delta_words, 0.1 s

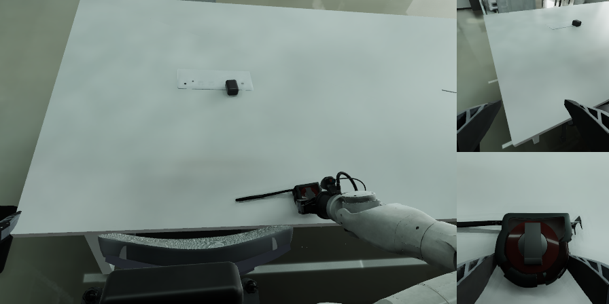R 367 882 455, -13 83 54, 97 0 23, 79. L -434 741 319, 26 58 78, 95 1 -32, 80. Camera 913, 10 81 58, 99 -12 0

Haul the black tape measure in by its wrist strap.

R right 1 up 2 away 1 tipaway 0 close 41
